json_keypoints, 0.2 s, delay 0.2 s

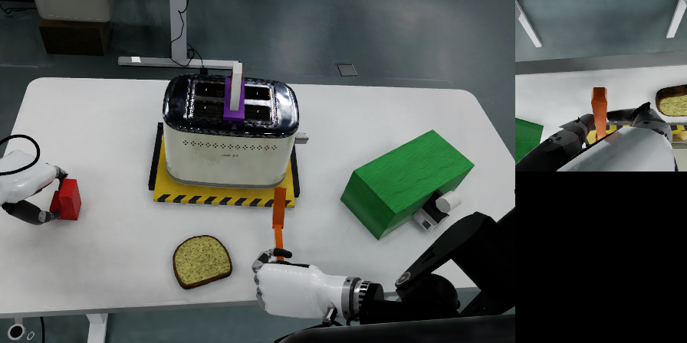R 285 48 45, 60 -6 -80, 10 100 -1, 11, tips 17 135 182, 22 167 203, 3 129 154, -17 138 147, -37 148 142. L 458 425 29, 13 -36 -93, 98 -7 17, 37, tips -25 101 198, -29 172 207, -4 124 152, 14 136 145, 32 148 139. Camera -3 196 690, 62 -16 -77, -11 -99 12
{"right": {"points": [212.9, 55.5, 141.1, 283.5, 32.9, 45.5, 286.4, 63.3, 45.3], "thumb": [17.3, 134.6, 181.8], "index": [22.0, 167.3, 203.2], "middle": [2.8, 129.1, 153.6], "ring": [-17.1, 138.4, 147.2], "little": [-36.7, 148.3, 142.1]}, "left": {"points": [441.8, 467.9, 139.9, 485.7, 423.1, 33.6, 429.4, 427.2, 24.1], "thumb": [-24.7, 101.4, 198.2], "index": [-28.8, 172.3, 206.9], "middle": [-4.2, 123.6, 151.9], "ring": [14.0, 136.1, 145.4], "little": [32.2, 147.5, 138.7]}}

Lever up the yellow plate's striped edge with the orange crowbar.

{"right": {"points": [212.7, 55.4, 140.9, 283.9, 38.2, 45.3, 285.8, 58.1, 45.2]}, "left": {"points": [441.5, 468.0, 137.9, 487.5, 422.3, 32.1, 425.7, 427.2, 21.8], "thumb": [-24.8, 101.2, 198.2]}}
